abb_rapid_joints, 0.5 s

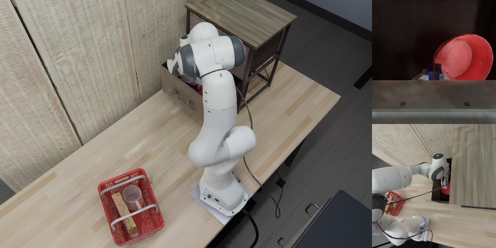R joints -23 19 -11 -127 -6 133 -76, 406 -297 129, -26 0 -97, -97 -3 26, 2. Camera -330 514 1315, 42 -41 -81, -70 -71 0
MoveAbsJ [-23.1,19.1,-10.8,-126.6,-5.9,132.5,-75.6], vmax, fine, tool0;
g_MoveTo 1.8;

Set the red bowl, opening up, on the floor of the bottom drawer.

MoveAbsJ [-23.2,22.1,-10.4,-128.0,-5.3,138.2,-74.8], vmax, fine, tool0;
g_MoveTo 0.0;
